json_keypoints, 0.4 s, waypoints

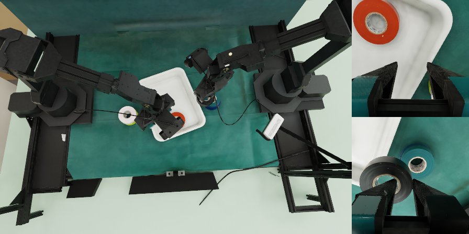R -28 -154 124, 0 3 -100, 61 -79 -2, 21. L -107 56 88, -1 -2 -100, -61 79 -1, 41. Camera -315 -11 807, 28 -1 -96, -6 -100 -1
{"right": {"points": [-27.6, -157.7, 244.2, -40.7, -138.3, 124.7, -15.7, -170.7, 123.7]}, "left": {"points": [-106.3, 57.5, 208.3, -125.9, 79.8, 88.1, -88.1, 31.3, 88.6]}}

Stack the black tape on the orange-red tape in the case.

{"right": {"points": [-89.8, -47.5, 218.6, -96.9, -38.4, 98.8, -84.6, -54.2, 98.5]}, "left": {"points": [-85.3, 206.7, 201.6, -106.9, 223.8, 80.8, -69.0, 175.3, 82.9]}}
